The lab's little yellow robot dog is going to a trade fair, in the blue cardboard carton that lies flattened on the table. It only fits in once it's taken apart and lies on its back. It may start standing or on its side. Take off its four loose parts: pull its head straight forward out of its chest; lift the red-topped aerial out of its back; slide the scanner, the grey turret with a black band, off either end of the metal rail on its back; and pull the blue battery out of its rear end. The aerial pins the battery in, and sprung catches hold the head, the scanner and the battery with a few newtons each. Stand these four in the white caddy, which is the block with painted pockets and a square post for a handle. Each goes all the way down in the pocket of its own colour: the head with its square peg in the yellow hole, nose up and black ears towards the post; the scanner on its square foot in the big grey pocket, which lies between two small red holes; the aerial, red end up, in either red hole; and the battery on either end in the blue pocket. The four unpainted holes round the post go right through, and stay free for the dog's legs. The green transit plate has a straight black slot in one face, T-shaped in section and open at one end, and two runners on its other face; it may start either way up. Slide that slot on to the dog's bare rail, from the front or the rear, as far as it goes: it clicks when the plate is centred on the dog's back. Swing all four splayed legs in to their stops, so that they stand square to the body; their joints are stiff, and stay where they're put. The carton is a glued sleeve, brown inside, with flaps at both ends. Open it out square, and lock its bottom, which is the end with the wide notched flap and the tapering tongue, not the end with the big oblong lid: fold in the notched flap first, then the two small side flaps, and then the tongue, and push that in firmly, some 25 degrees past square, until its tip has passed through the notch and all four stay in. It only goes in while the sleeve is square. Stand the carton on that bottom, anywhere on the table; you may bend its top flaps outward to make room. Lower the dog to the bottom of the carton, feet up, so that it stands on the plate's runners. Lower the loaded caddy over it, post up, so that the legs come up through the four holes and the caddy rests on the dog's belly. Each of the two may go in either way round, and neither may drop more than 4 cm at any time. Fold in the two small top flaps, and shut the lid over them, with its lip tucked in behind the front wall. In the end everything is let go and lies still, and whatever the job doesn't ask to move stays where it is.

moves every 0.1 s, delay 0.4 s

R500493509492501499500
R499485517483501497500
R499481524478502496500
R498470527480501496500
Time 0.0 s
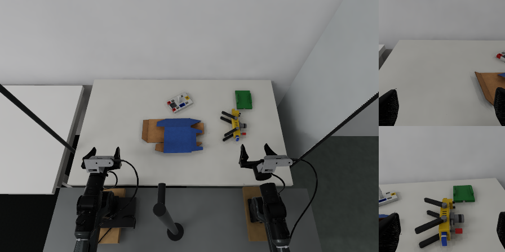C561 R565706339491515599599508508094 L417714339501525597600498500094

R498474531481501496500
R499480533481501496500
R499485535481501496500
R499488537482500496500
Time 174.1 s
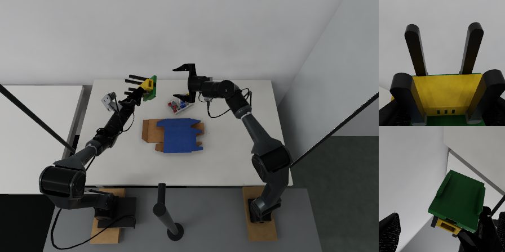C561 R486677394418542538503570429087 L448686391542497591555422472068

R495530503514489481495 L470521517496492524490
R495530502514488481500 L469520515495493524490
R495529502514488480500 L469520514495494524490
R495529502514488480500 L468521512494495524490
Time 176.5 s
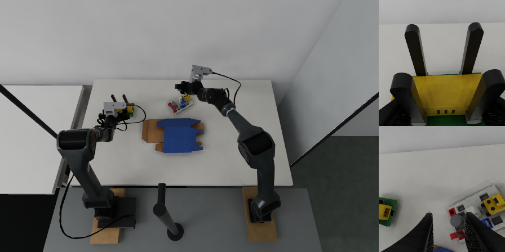C561 R493713414450569552586543526033 L413738404501548588600499499068

R495511493505492490500 L500502497
R494511493505492490500 L500502497
R495511493504493490500 L500502497
R495510493505492489500 L500502497
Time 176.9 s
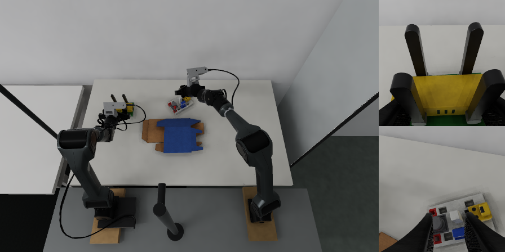C561 R494718416455571554588524541033 L413738404501547588600499499068

R495509494507490488500 L500502497
R495507494507491489500 L501502497
R494504493505493493500 L501502498
R494502492501496496500 L500502498
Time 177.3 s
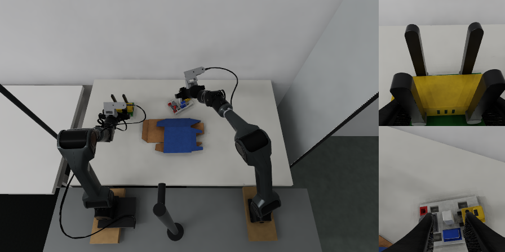C561 R494721417458572556586512549033 L413738404501547588600500499068

R493502491 L500502498
R493501491 L500501499
R493500491 L500501499
R493499491
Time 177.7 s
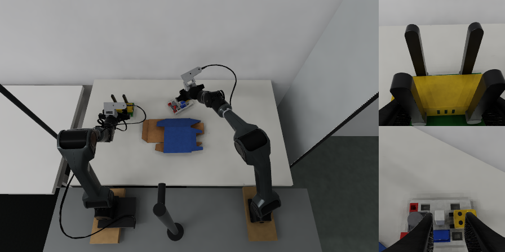C561 R495723418461571558582500557033 L413738404501547588600500499068

R494499492
R497498494
R499497496
R500497498
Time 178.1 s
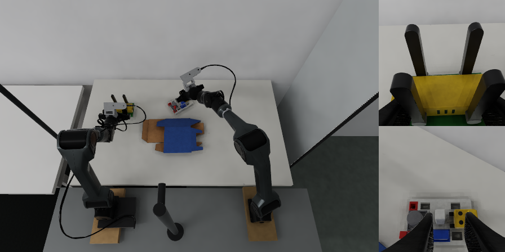C561 R494724417461572557582498558033 L413738404501547588600500498068

R501497499
hold
hold
hold
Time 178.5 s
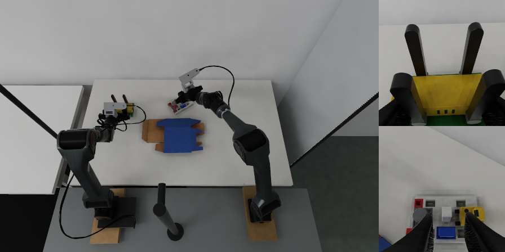C561 R493724416461573556581499558033 L413738404501547588600500498068

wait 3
R497514504
R495525507
R494531509499501500500
R494528508
R494524507
R494518508
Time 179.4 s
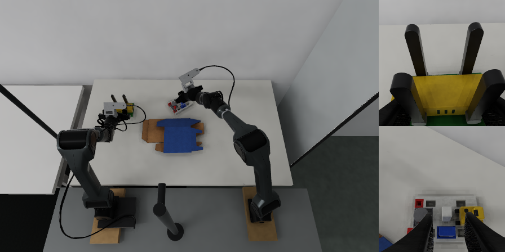C561 R493725416461573556581499558033 L413738404501547588600500498068

R494514510
R494511509
R494508508
R494506508
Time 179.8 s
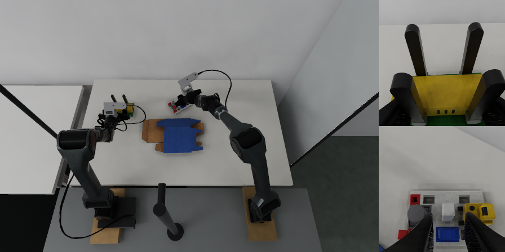C561 R492734417462575555582500558033 L413738404501547588600500498068

R494505508503500501500
R494506508503500502500
R494506509503500502500
R495503507503500501500
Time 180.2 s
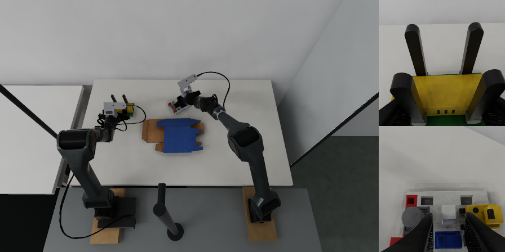C561 R491738418462575554582500557033 L413738404501547588600500499068

R496501506
R497498504
R497498504
R498498504
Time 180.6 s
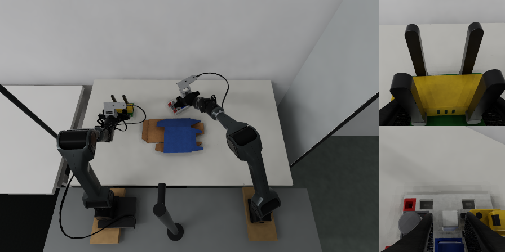C561 R490740420461574555582500557033 L413738404501547588600500499068

R498498504
R498499503
R499500502
hold
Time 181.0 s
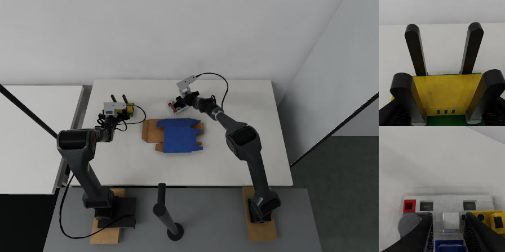C561 R490741420461573556582500557033 L413738404501547588600500499068

hold
hold
hold
R500499500500500500468 L500501500501500500522
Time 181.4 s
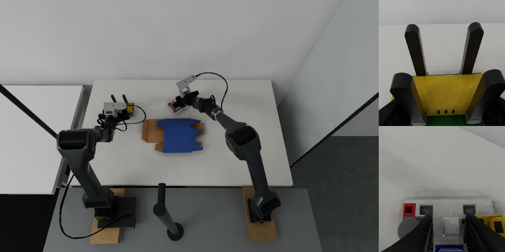C561 R489740421461572557582500557033 L413738404501547588600500499068

R500500500500500500468 L500501500501500500522
R500500500500500500482 L500500500501500501518
R500500500500500500488 L500493504503501502500
R500500500500500500487 L500491505504501502500
R500500500500500500487 L500491505504501501500
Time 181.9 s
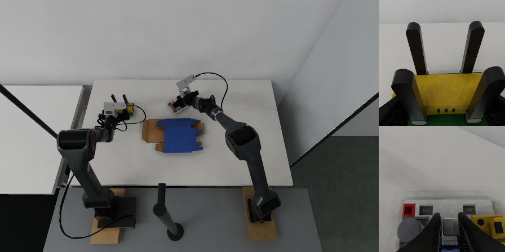C561 R489740421461572557582499557016 L413739403501549587600499499079

L500491505504501501500
R502483503502501501490 L503476488504501501500
R504467506503501502490 L506462471504502501500
R518464505501503501490 L517465465502505501500
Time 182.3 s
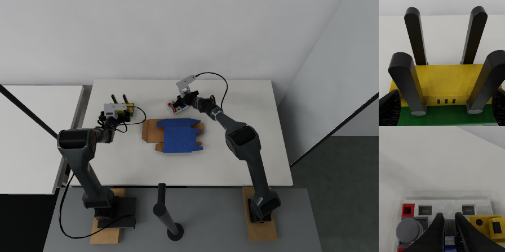C561 R489740421461572557582499558014 L413741402501550586600499499089

R532461504498504500490 L527479468499508502500
R531465504498505501490 L524494478497507501500
R536475504498505501490 L528500480495508503500
R539483502499504501490 L531502479494510505500
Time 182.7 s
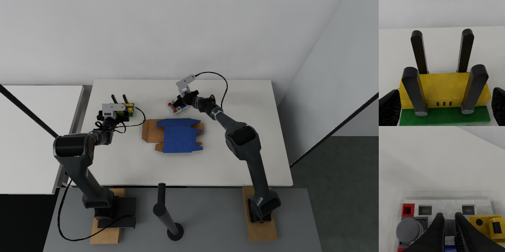C561 R490739421461573556581498558014 L414732398502545589600501498089

R542488501499504500490 L535503477493511506500
R545491499499504501490 L534503476493511506500
R545492498498504502490 L533504475492511506500
R545492497499504502490 L532504475492512506500
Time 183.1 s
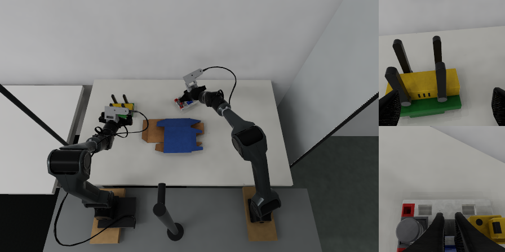C561 R499732422465575556584499555014 L422727391508546588599503489089

R531491498499503502490 L521506482493508504500
R530492496499503502490 L519506482493508505500
R533493494499503502490 L521506480492509505500
R540496491499504502490 L526505478492510506500
